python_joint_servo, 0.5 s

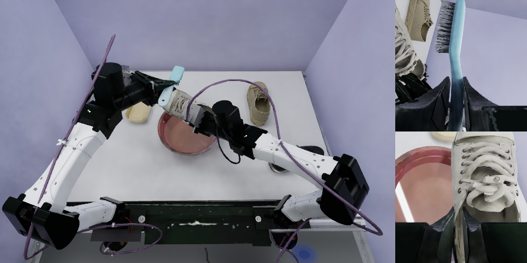R joints 46 83 59 1 -5 -32, 311 20 206, 56 73 -39, 81 -38 45, 7. L joints -17 72 73 -19 22 -88, 340 94 361, 73 -62 -28, 26 -12 96, 16. Camera -111 12 849, 50 0 -86, 0 -100 0
right.servo_j([0.804, 1.450, 1.025, 0.026, -0.087, -0.555])
right.gripper.move(0.007)
left.servo_j([-0.300, 1.258, 1.273, -0.328, 0.378, -1.537])
left.gripper.move(0.016)

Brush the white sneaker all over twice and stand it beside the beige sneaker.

right.servo_j([0.562, 1.647, 1.429, -0.430, -0.737, -0.071])
right.gripper.move(0.000)
left.servo_j([-0.697, 0.847, 0.740, 0.247, -0.394, -1.590])
left.gripper.move(0.000)
